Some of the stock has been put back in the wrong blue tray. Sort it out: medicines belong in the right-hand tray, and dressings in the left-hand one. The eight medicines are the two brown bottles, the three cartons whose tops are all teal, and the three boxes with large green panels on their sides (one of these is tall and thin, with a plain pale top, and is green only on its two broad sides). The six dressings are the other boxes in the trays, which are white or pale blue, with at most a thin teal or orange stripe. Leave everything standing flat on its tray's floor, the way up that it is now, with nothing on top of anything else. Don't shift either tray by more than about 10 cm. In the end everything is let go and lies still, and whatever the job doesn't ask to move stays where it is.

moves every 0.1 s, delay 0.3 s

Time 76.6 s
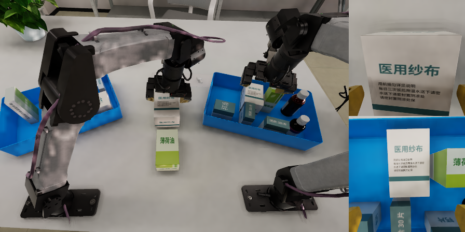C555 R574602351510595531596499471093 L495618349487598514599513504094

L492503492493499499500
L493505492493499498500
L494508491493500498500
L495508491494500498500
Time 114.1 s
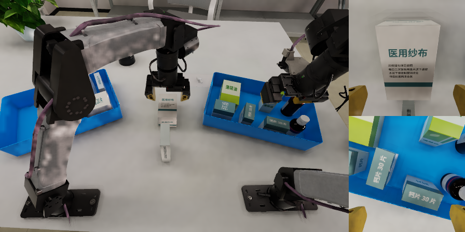C555 R579595330499597525600500502082 L497612346499600501600501498087

L499527498500501500500
L497520497499501500500
L498511497
L498505497499500501500
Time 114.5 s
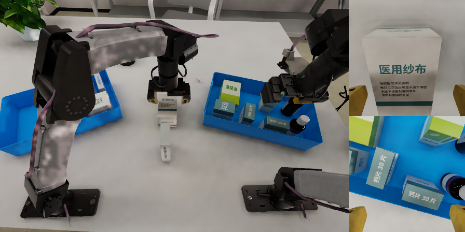C555 R579595330499597525600500502082 L497620347501600502600499499087

L497503497499500501460
L497502496499500501460
L497502497499500501460
L497502497499500501460
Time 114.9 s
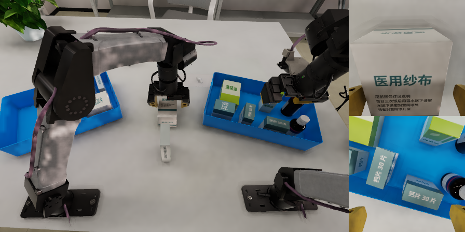C555 R579596330499597525600500502082 L497623347501600502600499498077

L497502496499500501460
L497502496499500501460
L497502496
L497502496
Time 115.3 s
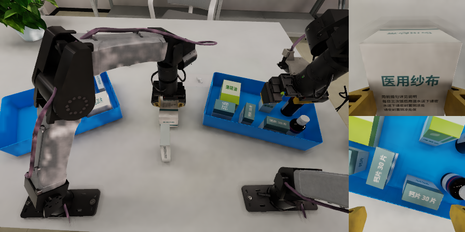C555 R579596330499597525600500502082 L497623347501600502600499498060

L494492493497500503490
L491481490496500504490
R495500499499499500465 L484468490496499504490
R490500497499499500465 L480459493497498502490
R489500496499500500481 L478459494
R484500495 L470457495500497500490
R482500494 L466455495502497499490
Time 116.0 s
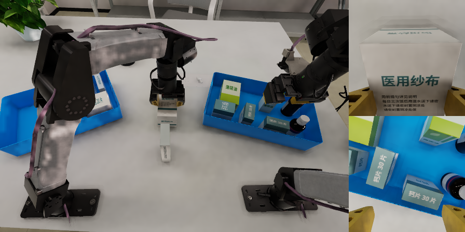C555 R579596329499597525600500502058 L495619346498600499600502498060

R479500493500503499500 L462455495502497499490
R478500493500505499500 L458461494501497499490
R478500493500505499500 L456468493500497500490
R478500494500506498500 L455472492499497501490
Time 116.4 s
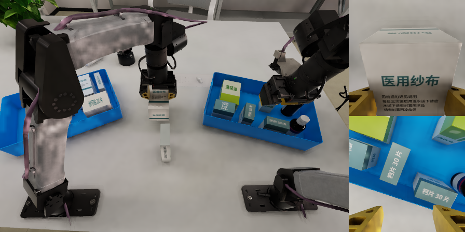C555 R572595328497597524600502507049 L487609346499600499600501503060

R487500496500507498500 L469479492
R487500497500507498500 L469482492501499500490
R485499497500507498500 L465486492501498500490
R478499496501505498500 L457486494502497500490
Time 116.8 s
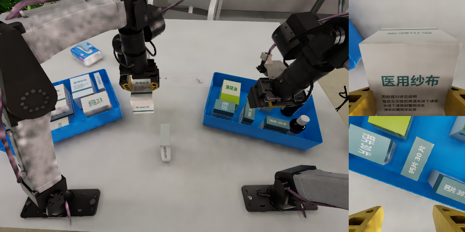C555 R563595325496597524600502508049 L474601347499600500600501508060

R477499497501505498500 L453486498503496499490
R478498498501506498500 L453488498503497499490
R478497499502507498500 L456492497503498499490
R484495502502507498500 L470493498
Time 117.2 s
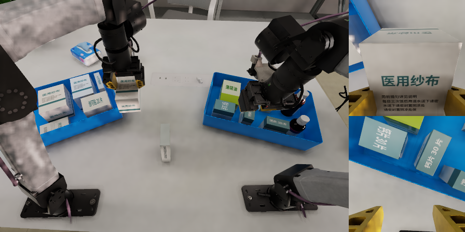C555 R556596323496597523600502508049 L462598346499600499599501513060

R484493503503507499500 L470494497503500499490
R482493503503506499500 L467494497503499500490
R477494502504505499500 L460494495502498500490
R482494503503505498500 L468493497
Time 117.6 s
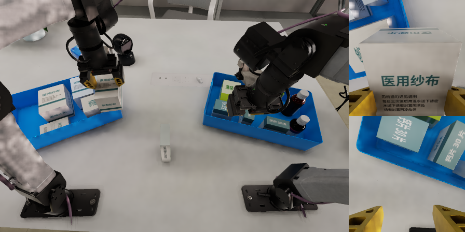C555 R549597320497598521600502507049 L448597346499600499598501518060

R482494503504505498500 L468493497502499500490
R480494503504505499500 L467494496502500500490
R476494501504505499500 L460495495502499500490
R482495503503505499500 L468494495
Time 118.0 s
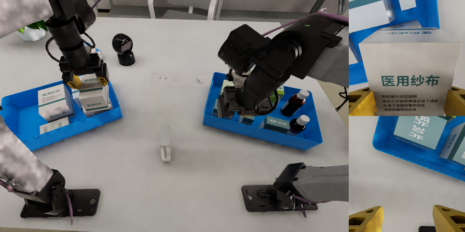C555 R542597319497598521600501507049 L436597346500600499597501523060

R482495503503505499500 L469494496502499500490
R480495502504505499500 L467494496502500500490
R475494501504504499500 L461495496502499500490
R481495502504504499500 L468495496
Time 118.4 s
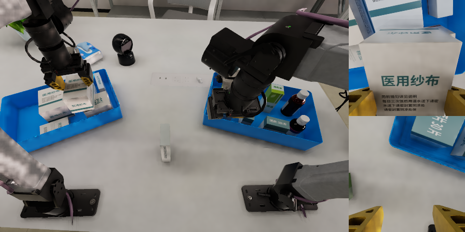C555 R535597317497598521600501506049 L424597345500600498596501528060

R481495503504505499500 L470495496502500500490
R480495502504505498500 L468496497502500501490
R474495501503504498500 L461496497502499501490
R480496502503504499500 L468496499
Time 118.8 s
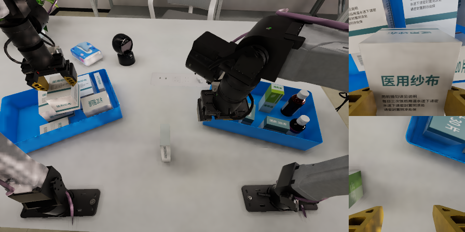C555 R528596315497598521600501506049 L412597344500600498595500532061

R482496502503504499500 L468498501502499501490
R481496501504504498500 L466500503502499501490
R474495500504503498500 L459502503501499501490
R480496501504503498500 L466501503
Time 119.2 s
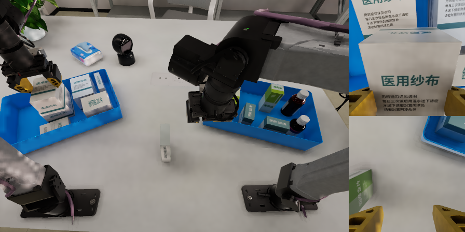C555 R521596314498598521600501505049 L401597342501600499593500536061

R482497501504504498500 L467501504502500501490
R481497500504504498500 L466500503502499501490
R476497499504503498500 L459501503502498501490
R481497501503503498500 L466501502
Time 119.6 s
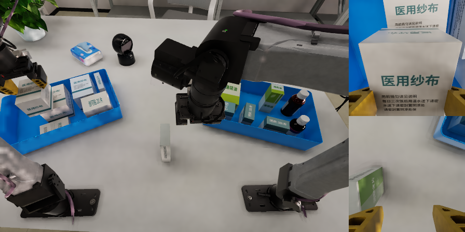C555 R514596312498598521600501505049 L389598342501600499592500539061

R481498501503503498500 L467504504502499501490
R480498501504503498500 L466506505502500502490
R476499498504503498500 L461507507503499502490
R480500499504503498500 L467506505503499502490
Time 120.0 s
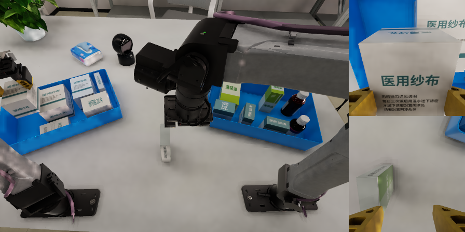C555 R507596311498598521600501505049 L378600341501600499590500543061

R484501501504503499500 L479512506503500503490
R486501503504503499500 L490516508503502503490
R486501503504503499500 L496520508502502502490
R485502503504503499500 L497519507502501502490
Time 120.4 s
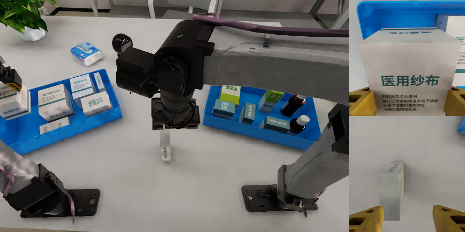C555 R500596309498598521600501505049 L367603342500600500589500546061

R489502503504502499500 L496514507502501502490
R492502504504502499500 L498512504
R494502505504502499500 L500510502500501501490
R493502505504502499500 L503510499499501500490
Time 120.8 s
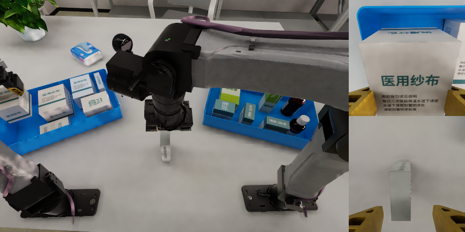C555 R497597308498598521600502504049 L366608342499600501589500546061

R493503505504502499500 L503508499499501499490
R492504505504502499500 L504508498
R492503505505502499500 L504508498498501499490
R493502505505502500500 L503506499
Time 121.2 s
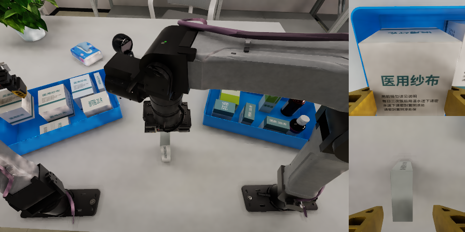C555 R496598308498598521600501504049 L366611342499600501589500546061

R493501505505501500500 L502503500
R494500506504501500500 L502502500
R495500506504501499500 L501502500
R495500505504501499500 L502502500
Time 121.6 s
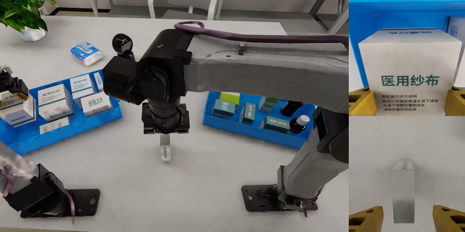C555 R496599308499598521600500503049 L366613341500600500589500546061

R495500506504501499500 L501502501
R495500506504501499500 L501503501
R495500505504501499500 L501502501
R495500505504501499500 L501502501
R495500506504501499500 L501502501
R495500506504501499500 L501502501
R495500506504501499500 L501502501
R495500506504501499500 L501502501
R495500505504501499500 L501502501
R497499504504501500500 L501502501
R499499503503501500500
R499499502
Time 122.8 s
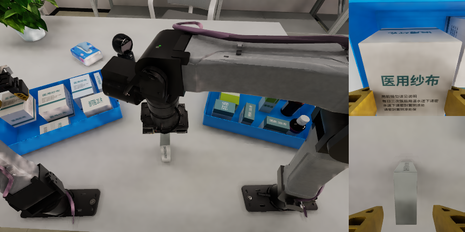C555 R495599308499598522600500503049 L366613341501600500589500545061

R499499502
R499499502
R499499502
R499499501
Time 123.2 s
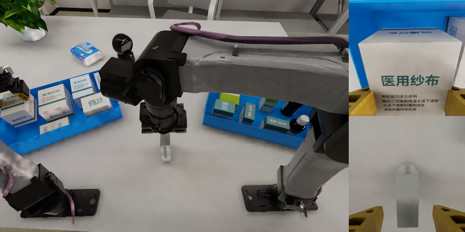C555 R495599309500597523600500503049 L367613342501600500589500545061

hold
hold
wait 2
R497509501 L498508506503500502490
R494519502500500502500 L495516512507500503490
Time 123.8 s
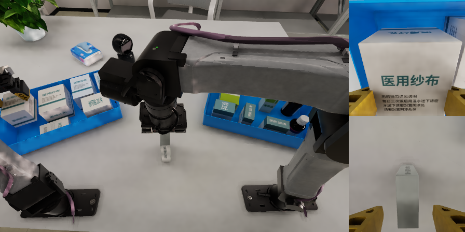C555 R495599309500597524600500503049 L367613341501600500589500545061

R496529501 L496522510506500503490
R499535500 L495521508506499502490
R501527500500500500500 L497514506505499501490
R502519500500500500500 L498509504504500500490
R502510499 L499504503
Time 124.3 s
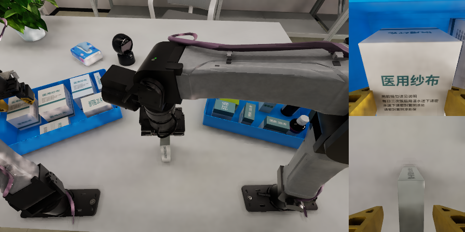C555 R494604309499597525600500503049 L367620342500600501590500545061

R503506499499500499500 L500501502502500500490
R503503499499500499460 L500501502502500500514
R503502499499500499460 L500501502502500500514
R503502499499500499473 L499501502502499500512
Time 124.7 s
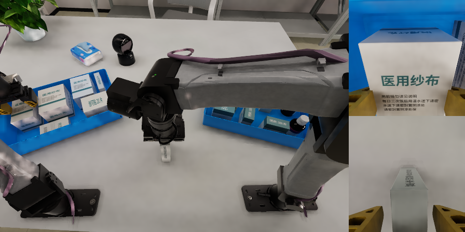C555 R494610309499597525600500503049 L367623342499600502590500545061

R504502499499500499481
R504502499499500499481
R504502499499500499481
R503502499
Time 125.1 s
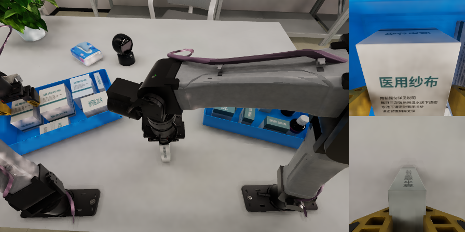C555 R494610309499597525600500503021 L367623342499600502590500544073

R503502499
R508492497499500497490 L501495499501500499500
R513482496498500495490 L503489497500500498500
R520466501498501494490 L504479496
R524451506498502496490 L504470495499500498500
R534448517499503499490 L503459497
R546449525499504499490 L503453498501501500500
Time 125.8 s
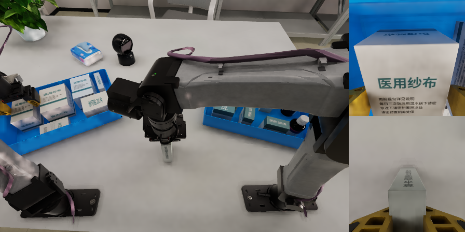C555 R496608309502597524600497503021 L367623342500600502590499544073

R550457526499504499490 L506455498503502502500
R545463523499502500490 L510459496504503502500
R538470518499500500490 L512462496505504503500
R537477519499500501490 L513464498506505503521
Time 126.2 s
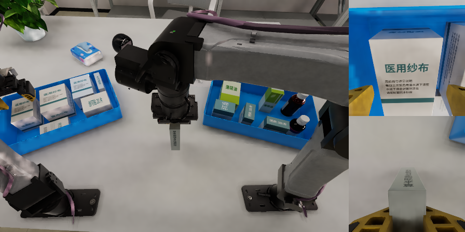C555 R504595315503597524600497496021 L367615343501600503590498544073

R536480522500501502490 L515466500507507504521
R536483523500501503490 L516469500507508504511
R537488522500500503490 L517473498507508504500
R537493520499499502490 L518477496506507503500
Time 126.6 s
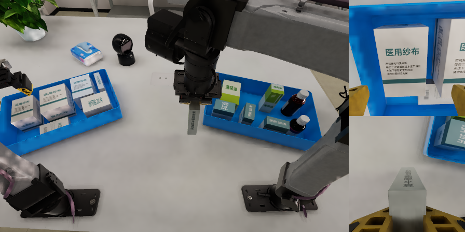C555 R516587324505597524600497491021 L370607343498600507591499542088

R537497520499499502490 L518478496506507503500
R522497514500498502490 L512482498505506502500
R522497514500498503490 L512482499506506502500
R524496517500498503490 L513482499506506502500
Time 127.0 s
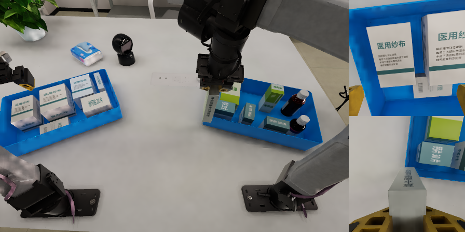C555 R529584332506597524599498485021 L375601342496599513593499536094

R531496521500499503490 L517480498507507503500
R524495516501499503490 L513481499506506503500
R523495515501498503490 L513481499506506503500
R524496516501498503490 L513482499506506503500
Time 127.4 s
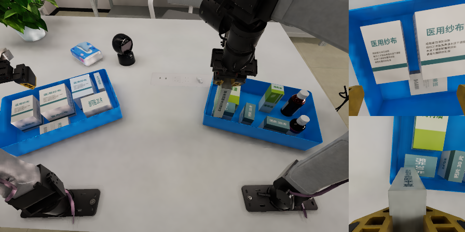C555 R538584338507597523598497482021 L378598342496598517595499531094

R531496521501500504490 L516481498507507502500
R523496517502499503490 L512482499506505502500
R521496518502498503490 L512481499507505502500
R522496520502498503490 L513482499507506502500
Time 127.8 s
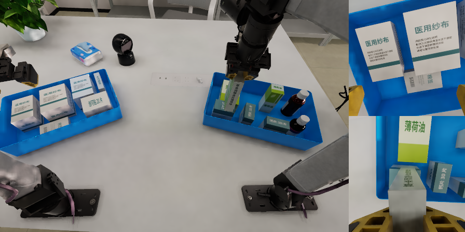C555 R548584344508597522598497478021 L382595341495598522596499526094

R529496525502499503490 L517481498508507502500
R522496522502499503490 L513482499507506502500
R519496525503498503490 L512482500507506502500
R520495527504498503490 L513483500507506502500
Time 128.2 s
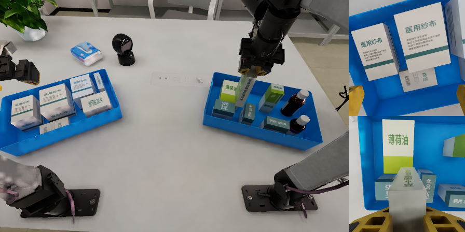C555 R558584348508597521597497475021 L386592341495596526598499522094

R526495533504500504490 L515482500507507502500
R522495528504500503490 L513483499507506502500
R516506526505498503490 L514481499507506502500
R512517525506497503490 L516481498508507502500
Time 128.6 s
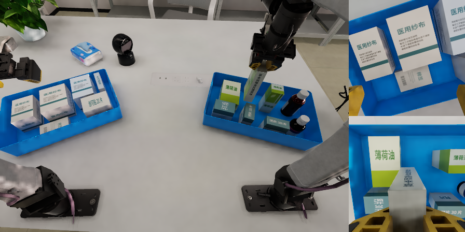C555 R568585354509597521596498471021 L390588340496595531599499517094

R511523525506498503490 L516480499508507502500
R509527519505498503490 L515481499508507502500
R503524515505498503490 L512483499507505502500
R498522511504497503490 L511486499506505501500
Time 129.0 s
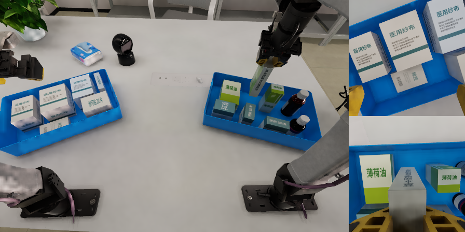C555 R575588360509597523595499469021 L394585340497593536599499512094

R497516510504497503490 L509487500505504501500
R497508510505498503490 L506489500505504501500
R498505507504498503490 L506489500504503501500
R498504504503498502490 L505489500504503501500
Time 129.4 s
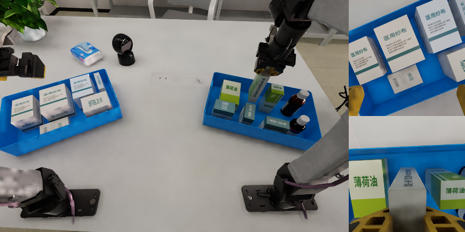C555 R577597362509597522595499469021 L397582339498591541600499507094

R498504501502498502490 L505489500504503502500
R498504500501498502490 L505489500504503502500
R498504500 L505488499504502502500
R499503499501498502490 L504489499504502501500
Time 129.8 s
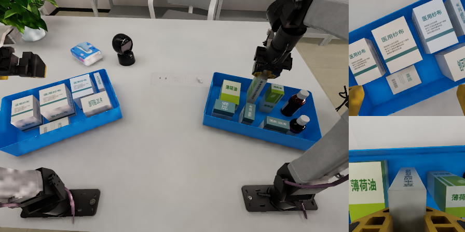C555 R577600362508597522595499469021 L398581340499591542600499506094

R499501500501498502490 L503490499504502501500
R498498502502498502490 L503490499504502501500
R498497503503498502490 L502491499504501501500
R498497503503499502490 L502491499503501501500
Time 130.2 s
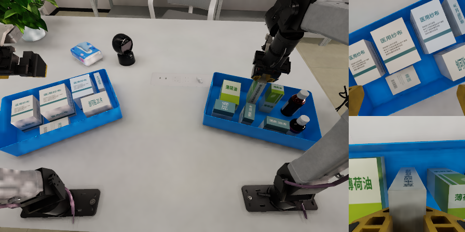C555 R577603361508598520595498469021 L399581340499591542600499505094

R498497503503499502490 L502492500503501501500
R499496503503499502490 L501492500503501501500
R499496503503499502490 L501492500503501501500
R499496502502499502490 L501492500503501501500
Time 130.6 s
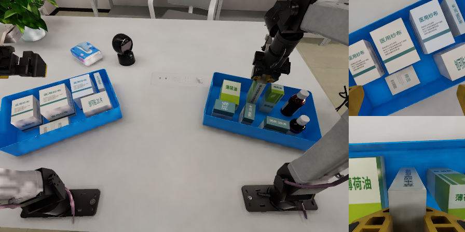C555 R577603361508598520595498469021 L399580339499590543600499504094

R498496502503499502490 L501492500503501501500
R498496502503499502490 L501492500503501501500
R499496502502499502490 L501492500503501501500
R499496503503499502490 L501493500503501501500
R499495503503499502490 L500495501
R498495503503499502490 L500496501
R498495503503499502490 L500498502
R498495503503499502490 L499498502
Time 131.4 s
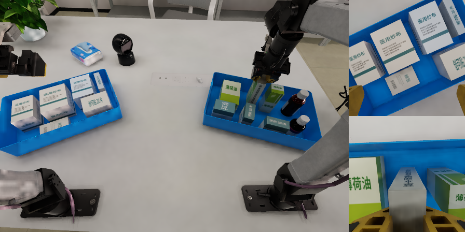C555 R577604361509598520595498469021 L400579339499589545600499503094

R499495503503499502490 L499498502
R499495503503499502490 L499498502
R499495503503499502490 L499498502
R498496502502498502490 L499498502
R498496502502498502490 L499498502
R498495502502499502490 L499498502
R498495502502499502490 L499498502
R498496502502499502490 L499498502
R498496502502499502490 L499498502
R498495502502499502490 L499498501
R498501507505499502490 L499498501
R498505511507499502490
R498510509506499502490
R498511506505499502490
R498507504504499502490
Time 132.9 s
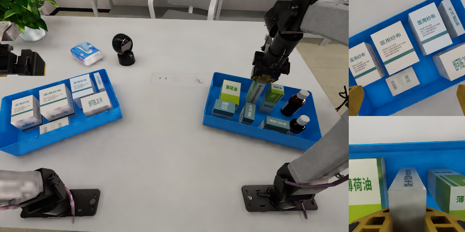C555 R577604361508597521595498470021 L400578339499589545600500503094

R498504503503499501490
R498501503503499501490
R498501502
R499501502502499501526
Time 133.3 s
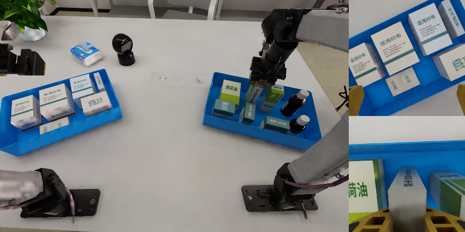C555 R577609361508597522595499470021 L400578339499589546600500503094

R499501503502499501526
R500501503501500501521
R500500502
hold
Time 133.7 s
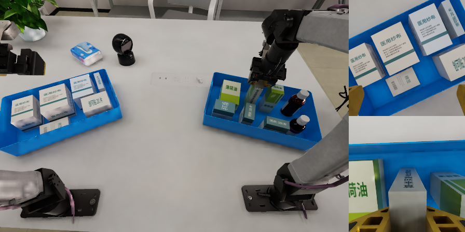C555 R577609361508597523595499470035 L400578339499589546600500503094

R499501502
R499501502
hold
R500492497499499501500
R500483492496499501500
R500465491497499501500
R500449492
R501445484504492500500
R503446472508487500500
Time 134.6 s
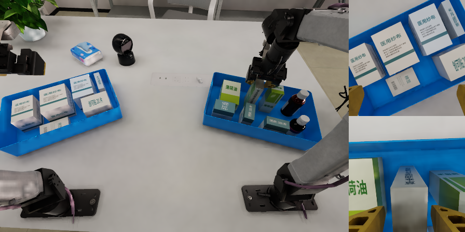C555 R577607361508597521595498470045 L400578339499589546600500503094

R504454457510481499540
R506461451511479499540
R504477459508481499531
R501488472504484500512
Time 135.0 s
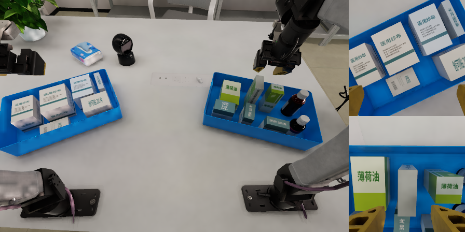C555 R577590358507595530597500476054 L400578339499589546600500503094

R498495483502487500506
R498498488500489501500
R498498488501491501500
R498496491501493501500
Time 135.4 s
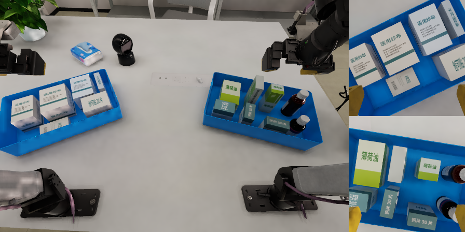C555 R580580346505591541599500490093 L400578339499589546600500503094

R497495489502493501500
R498493488503493502500
R499495490503494502500
R498497493502495502500
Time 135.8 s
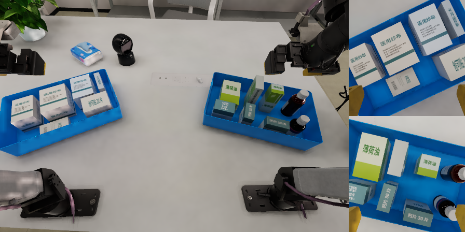C555 R580580343502591542600499496093 L400578339499589546600500503094

R496500497500496502500
R496501498499497502500
R497501499499497502500
R497501499
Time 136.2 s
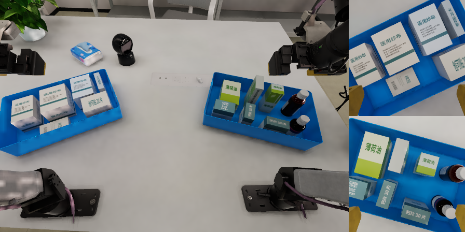C555 R580578340501590544600499500093 L400578339499589546600500503094

R497501499
R497501500
R497501500
R497501500
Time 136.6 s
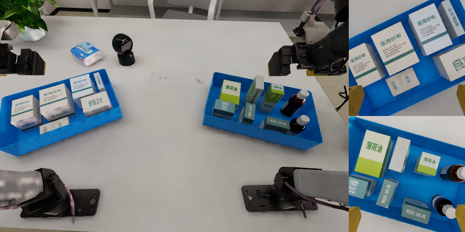C555 R580578340500590544600499501093 L400578339499589546600500503094

R497501500
R497501500
R498500500
hold
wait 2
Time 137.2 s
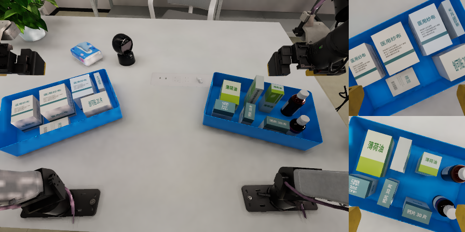C555 R580578340499590544600500502093 L400578339499589546600500503094

hold
hold
hold
hold
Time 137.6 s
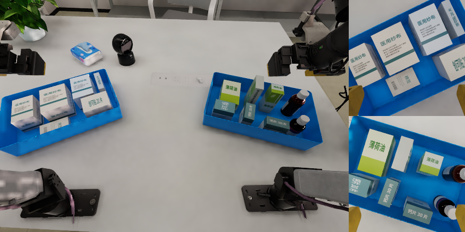C555 R580578340498590544600501503093 L400578339499589546600500503094

hold
hold
hold
hold
